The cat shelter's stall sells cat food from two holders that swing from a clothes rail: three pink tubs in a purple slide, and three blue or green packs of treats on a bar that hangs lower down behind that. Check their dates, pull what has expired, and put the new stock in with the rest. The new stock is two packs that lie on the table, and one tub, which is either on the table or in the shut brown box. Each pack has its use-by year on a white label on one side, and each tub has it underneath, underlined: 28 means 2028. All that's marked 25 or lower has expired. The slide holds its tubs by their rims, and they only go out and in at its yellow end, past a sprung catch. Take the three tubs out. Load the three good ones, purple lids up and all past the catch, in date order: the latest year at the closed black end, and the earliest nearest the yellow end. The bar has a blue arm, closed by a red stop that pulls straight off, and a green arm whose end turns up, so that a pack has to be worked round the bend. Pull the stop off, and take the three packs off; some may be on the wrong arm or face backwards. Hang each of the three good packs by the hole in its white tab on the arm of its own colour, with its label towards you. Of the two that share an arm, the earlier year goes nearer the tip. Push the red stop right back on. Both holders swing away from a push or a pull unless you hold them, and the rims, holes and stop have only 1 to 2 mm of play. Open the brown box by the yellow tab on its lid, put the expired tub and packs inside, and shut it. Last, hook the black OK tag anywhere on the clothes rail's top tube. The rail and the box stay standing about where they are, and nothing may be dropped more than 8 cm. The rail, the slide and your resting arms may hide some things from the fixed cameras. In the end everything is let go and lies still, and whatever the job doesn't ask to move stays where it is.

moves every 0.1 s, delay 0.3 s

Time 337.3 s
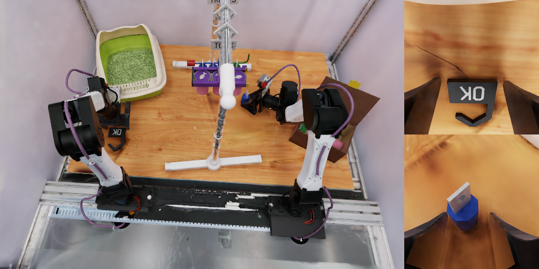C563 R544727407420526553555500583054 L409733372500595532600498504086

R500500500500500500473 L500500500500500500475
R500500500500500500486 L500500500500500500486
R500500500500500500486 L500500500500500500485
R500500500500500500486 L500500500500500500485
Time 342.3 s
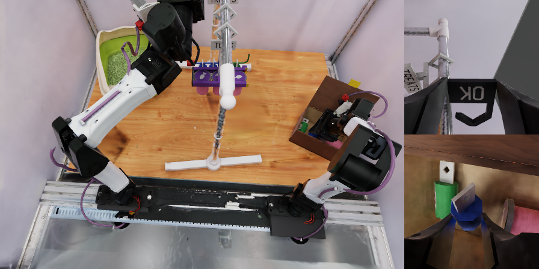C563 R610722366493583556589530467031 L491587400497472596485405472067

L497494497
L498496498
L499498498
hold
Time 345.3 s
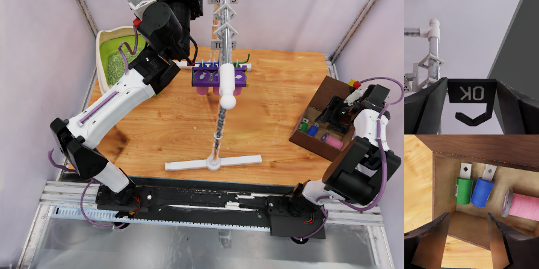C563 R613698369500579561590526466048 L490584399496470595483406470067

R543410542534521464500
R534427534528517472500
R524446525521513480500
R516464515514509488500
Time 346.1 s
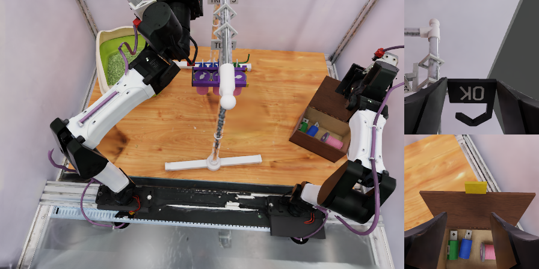C563 R625670384542543580588501453056 L490584399496470595483406470068

R505487503504504497500
R504488502504503498500
R503491502503502499500
R502492501
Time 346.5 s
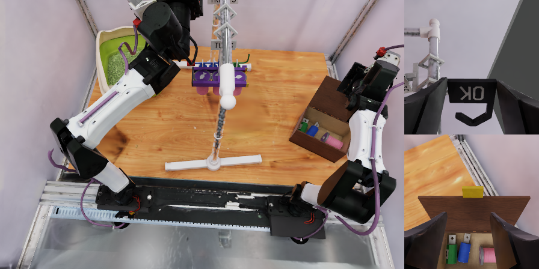C563 R626668384544541580587500451056 L490584399496470595483406470068

R501494501
R500495501
R500495501
R500495501
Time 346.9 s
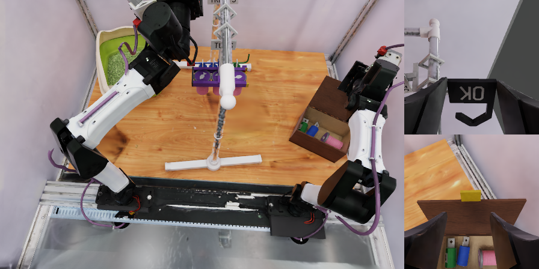C563 R627667384546539580587500450056 L490584399496470595483406470068

R500495500
R500497500
hold
hold
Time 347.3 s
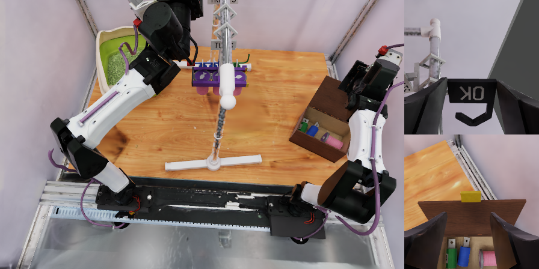C563 R627666385546538580586500450056 L490584399496470595483406470068

hold
R502501504501500499500
R504501509502499499500
R510508517
R515517525
R516525527
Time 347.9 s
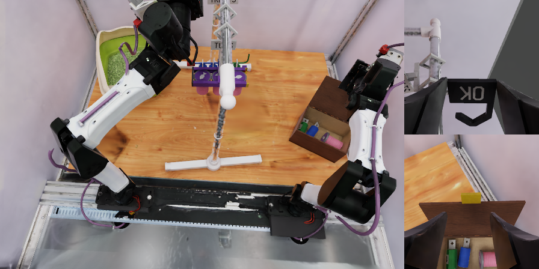C563 R627665385547537580586500450056 L490584399497470595483406470068

R515526525498499500500
R512517518
R510511513499499500500
R508506509
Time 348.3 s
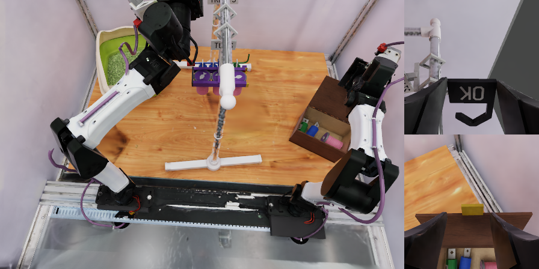C563 R630671392546538580587501450056 L490584399497470595483406470068

R506504506
R504505504
R503507503
R503507503
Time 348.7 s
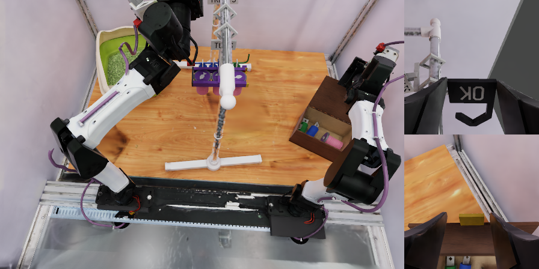C563 R632672394546537580586501450056 L490584399497470595483406470068

R503507503
R503507502
R502505501
R501502500
hold
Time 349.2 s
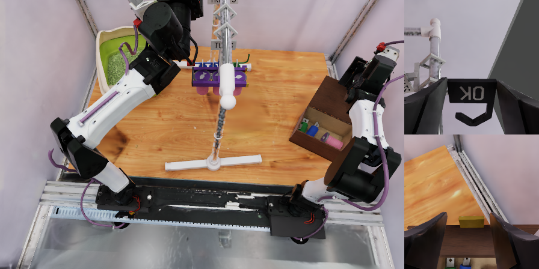C563 R632673395546538580587501450056 L490584399497470595483406470068

hold
hold
hold
R500501499499500500475
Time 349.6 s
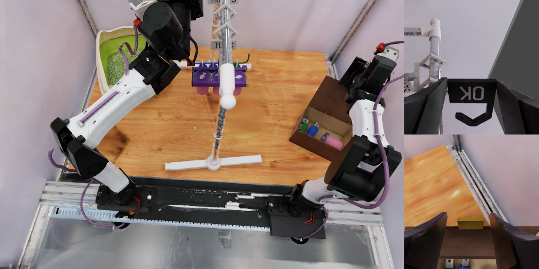C563 R633674395546538581587501451056 L490584399497470595483406470068

R500501499500501500475
R500501499500501500481
hold
hold
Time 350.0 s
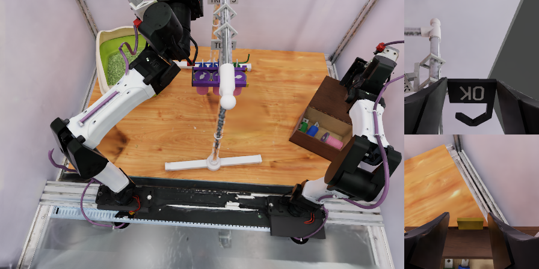C563 R633673395546538580587500451034 L490584399497470595483406470068

hold
R497503496499500501507
R496504493498500501500
R492502485496500502500
R488501477495500503500
R484499468494501503500
R482499462494501503500
R479502458494501503500
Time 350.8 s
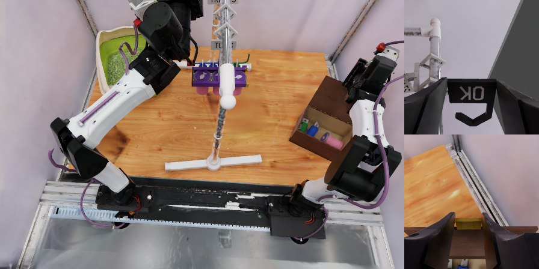C563 R633673395546538580587500451034 L490584399497470595483406470068

R478505457493501504500
R477509456493501504500
R477512455493502504500
R476517455493502504500
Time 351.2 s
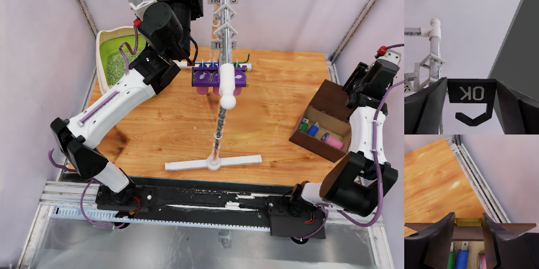C563 R627670384545540580587500451034 L490584399497470595483406470068

R477520456493502504500
R478525457493502504500
R478528459493502505500
R479533460492502505500
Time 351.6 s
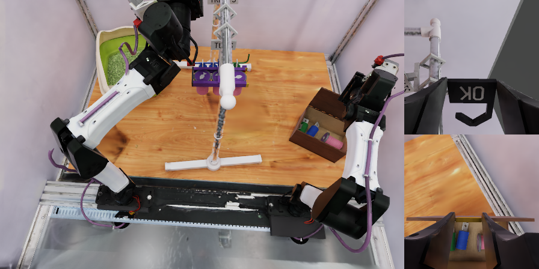C563 R621670373545543579587499451034 L490584399497470595483406470068

R480536462492502505500
R481540465492502505500
R482544466492502505500
R483548469491502506500
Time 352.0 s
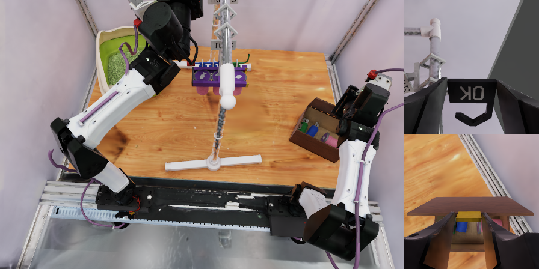C563 R615674363544544578587499451034 L490584399497470595483406470068

R484552471491501506500
R485556475490501506500
R486560477489501506500
R487559481489501506500
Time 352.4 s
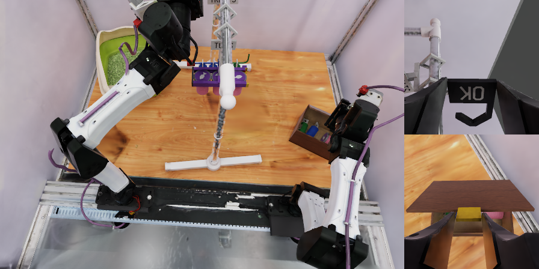C563 R612679356545544578587500450034 L490584399497470595483406470068

R489558484490500506500
R492553487491501506500
R494547491493501505500
R495538493494501504500
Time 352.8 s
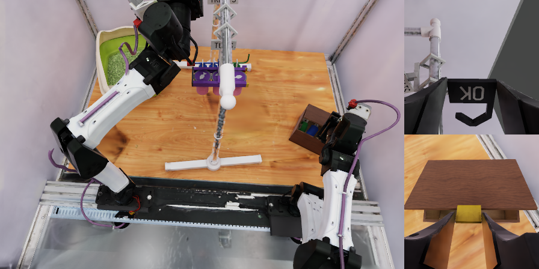C563 R608693351543549576587499451034 L490584399497470595483406470068

R495533493495500503500
R496523495496500503500
R496518496497500503500
R496514496497500502500
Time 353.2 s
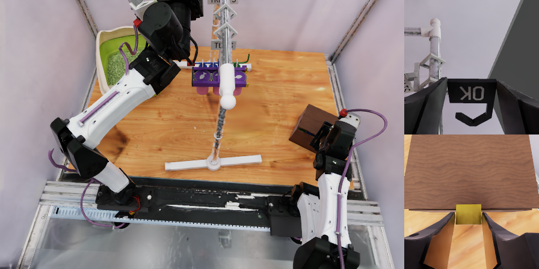C563 R607703349542554573587499450034 L490584399497470595483406470068

R496513496497500502500
R496513496497500502500
R496513496497500502500
R496512496497500502500
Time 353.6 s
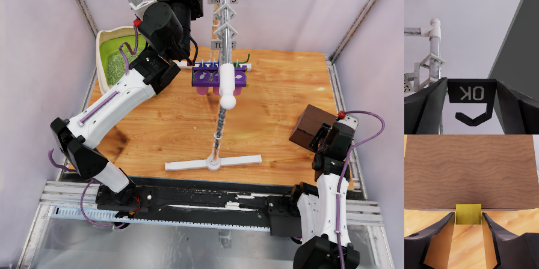C563 R607704348542554573587499450034 L490584399497470595483406470068

R497509497497500502500
R497507497497500502500
R498506497498500502500
R498506497
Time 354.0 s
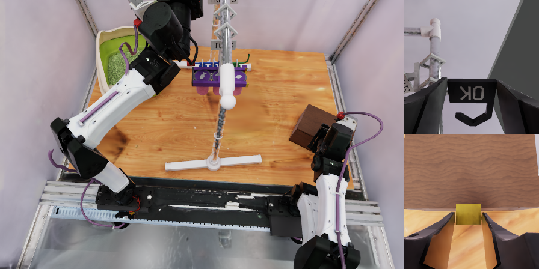C563 R607706348542554572587499450034 L490584399497470595483406470068

R498505497
R499504497
R499503497
R499503497
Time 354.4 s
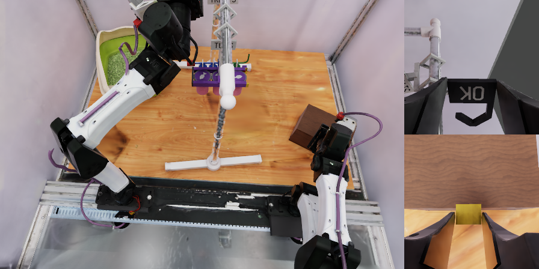C563 R607706348542555572586500450034 L490584399497470595483406470068

R499503497
R499503497
R499503497
R498502498
R498502498
R499502499
R500502499
hold
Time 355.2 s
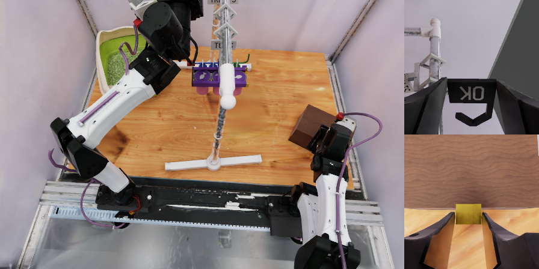C563 R606707348542555572586500450034 L490584399497470595483406470068

R499502499
R499502499
R499502499
R499502499
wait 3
R499502499499500500527
R499501499499500500527
R502498501500500499520
R506486509506501497500
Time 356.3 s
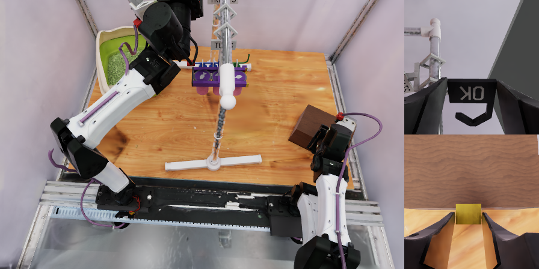C563 R606707348541556572587500450037 L490584399497470595483406470068

R508482512508502496500
R507482512508502496500
R507482511507501496500
R505487502504502497500
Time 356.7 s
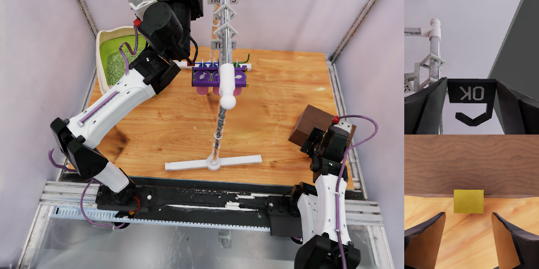C563 R604712345538563568587500451060 L490584399497470595483406470068

R502492493499503499500
R496488481498503499500
R492484471496503500500
R488476474500501499500
